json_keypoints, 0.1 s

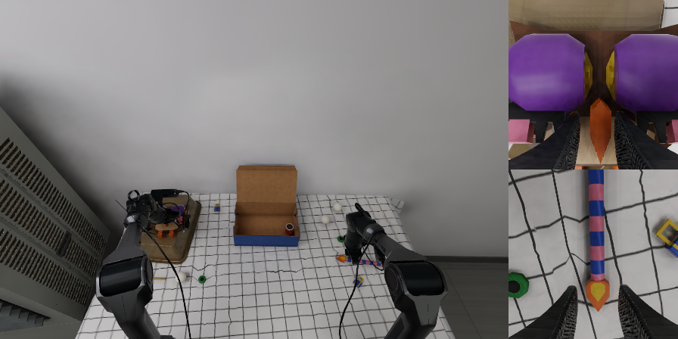R 327 -315 69, -2 -17 -99, -99 14 0, 29. L 418 394 137, 34 1 -94, 7 -100 1, 25. Camera -67 48 936, 69 1 -73, 1 -100 0
{"right": {"points": [329.3, -295.7, 186.9, 351.0, -318.8, 68.6, 302.1, -312.1, 68.6]}, "left": {"points": [377.4, 392.5, 250.2, 419.9, 371.5, 137.7, 416.7, 416.5, 137.1]}}

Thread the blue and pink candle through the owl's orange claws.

{"right": {"points": [329.3, -296.2, 184.4, 351.4, -319.3, 66.1, 301.5, -312.4, 66.1]}, "left": {"points": [377.4, 392.5, 250.2, 419.8, 373.6, 137.7, 416.9, 414.5, 137.2]}}
